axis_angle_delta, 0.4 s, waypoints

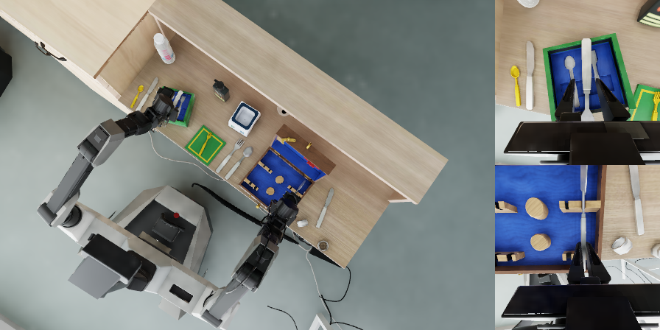R 442 -364 83, 50 -8 -86, -14 -99 1, 7. L 552 226 65, 58 9 -81, 11 -99 -3, 35. Camera 355 -239 1499, 10 6 -99, 51 -86 0

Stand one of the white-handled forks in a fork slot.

right position: -0.1 0.0 -0.7; rotation: 0.91 -0.03 -0.41 0.5; gripper: 0.0
left position: 0.3 -0.1 -0.4; rotation: 0.38 -0.92 0.03 0.5; gripper: 0.0
